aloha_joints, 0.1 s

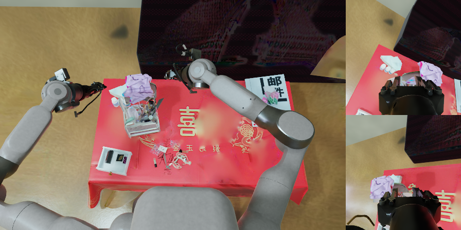R joints 30 63 -68 73 148 -32 37, 679 22 423, 40 43 -81, 11 -90 -42, 39. L joints -17 -22 50 -92 -145 34 -43, 615 322 424, 54 -23 -81, 26 -87 42, 39. Camera 63 -20 1426, 39 2 -92, 3 -100 -1
[-0.292, -0.384, 0.866, -1.600, -2.529, 0.586, -0.747, 0.44, 0.521, 1.097, -1.182, 1.278, 2.582, -0.554, 0.637, 0.45]

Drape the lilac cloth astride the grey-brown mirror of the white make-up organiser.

[-0.292, -0.368, 0.866, -1.613, -2.527, 0.590, -0.741, 0.46, 0.525, 1.080, -1.181, 1.297, 2.582, -0.552, 0.638, 0.45]
